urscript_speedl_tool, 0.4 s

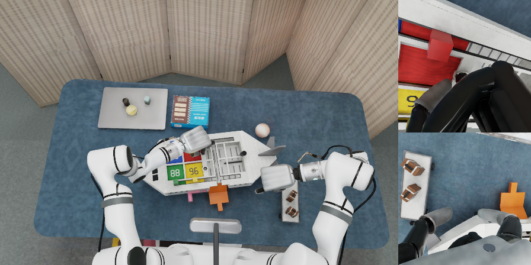R 258 1137 269, -7 98 -18, -99 -9 -12, 35, tips 2 96 125, -7 128 147, -14 80 85, -30 80 74, -46 82 67. L 26 1181 438, 30 94 -13, 84 -21 50, 34, tips 8 94 125, 27 124 145, 22 86 74, 40 82 70, 57 84 61. Camera 1337, 1 92 40, 100 -1 0

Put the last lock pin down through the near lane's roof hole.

speedl(in_tool([0.000, 0.000, 0.000, 0.00, 0.00, 0.00]), a=5) # right
rq_move(151) # right
set_thumb([0.000, 0.000, 0.000]) # right
set_index([0.000, 0.000, 0.000]) # right
set_middle([0.000, 0.000, 0.000]) # right
set_ring([0.000, 0.000, 0.000]) # right
set_little([0.000, 0.000, 0.000]) # right
speedl(in_tool([-0.051, 0.056, -0.066, 0.13, 0.04, 0.24]), a=5) # left
rq_move(147) # left
set_thumb([0.000, 0.000, 0.000]) # left
set_index([0.000, 0.000, 0.000]) # left
set_middle([0.000, 0.000, 0.000]) # left
set_ring([0.000, 0.000, 0.000]) # left
set_little([0.000, 0.000, 0.000]) # left
